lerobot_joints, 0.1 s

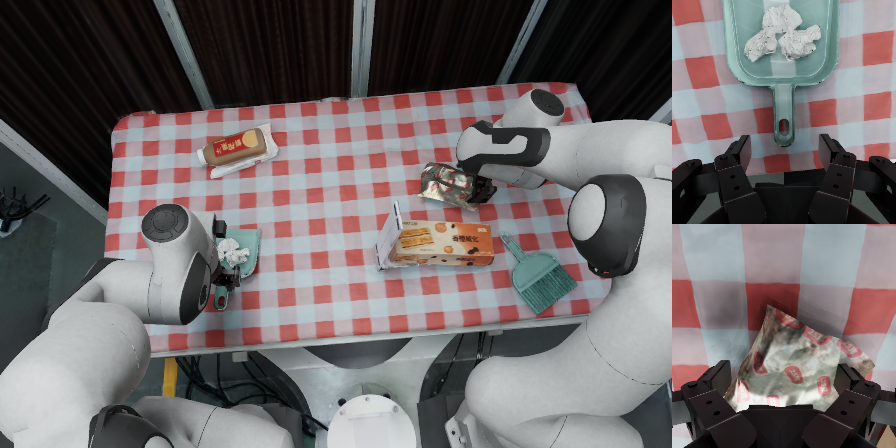R joints -33 30 25 -127 4 150 28, 534 -276 27, -2 26 -97, -100 -6 1, 85. L joints -17 -22 31 -171 22 148 -46, 302 295 119, -3 0 -100, -10 -100 0, 59. Camera 7 57 1192, 36 -2 -93, -7 -100 -1
{"right_j1.pos": -32.7, "right_j2.pos": 29.8, "right_j3.pos": 25.1, "right_j4.pos": -126.9, "right_j5.pos": 4.4, "right_j6.pos": 150.5, "right_j7.pos": 27.5, "right_grip.pos": 100, "left_j1.pos": -16.6, "left_j2.pos": -22.1, "left_j3.pos": 31.2, "left_j4.pos": -170.7, "left_j5.pos": 22.4, "left_j6.pos": 147.7, "left_j7.pos": -46.3, "left_grip.pos": 69}

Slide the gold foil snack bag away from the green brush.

{"right_j1.pos": -32.0, "right_j2.pos": 35.5, "right_j3.pos": 28.2, "right_j4.pos": -121.6, "right_j5.pos": 5.8, "right_j6.pos": 147.9, "right_j7.pos": 24.5, "right_grip.pos": 100, "left_j1.pos": -16.6, "left_j2.pos": -22.1, "left_j3.pos": 31.2, "left_j4.pos": -170.7, "left_j5.pos": 22.4, "left_j6.pos": 147.7, "left_j7.pos": -46.3, "left_grip.pos": 70}
